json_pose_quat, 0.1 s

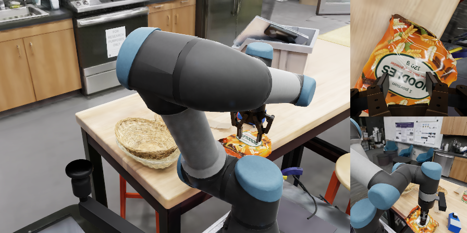R 176 -229 51, 0 0 -100, -95 -31 0, 50. Camera -331 629 701, 60 -61 -51, -71 -70 0
{"arm": {"position": [0.176, -0.229, 0.051], "rotation": [0.000, 0.811, -0.585, -0.002], "gripper": 0.050}}

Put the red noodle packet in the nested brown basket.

{"arm": {"position": [0.166, -0.238, 0.066], "rotation": [-0.004, 0.829, -0.559, 0.001], "gripper": 0.060}}
